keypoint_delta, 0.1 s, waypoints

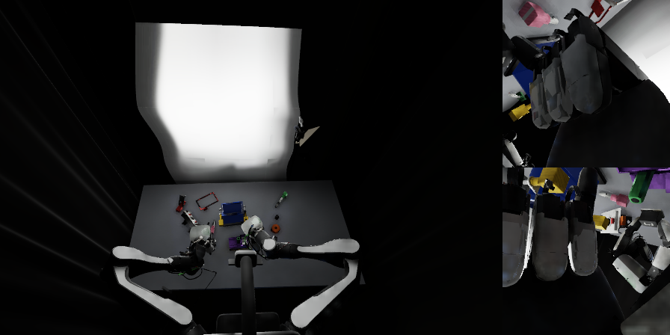R 36 1091 412, -24 96 -14, 38 -4 -92, 89, tips 25 135 75, 30 18 84, 25 75 10, 40 75 -2, 55 74 -17. L -176 1136 409, 68 72 17, -25 0 97, 32, tips 34 -102 70, 35 -43 73, 16 -73 11, 30 -72 -4, 44 -72 -18. Camera 1192, 2 79 62, 100 -3 0

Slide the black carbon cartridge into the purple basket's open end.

R498495498507503505517501496t500500500i500500500 L522498500511499466494500527t500500500
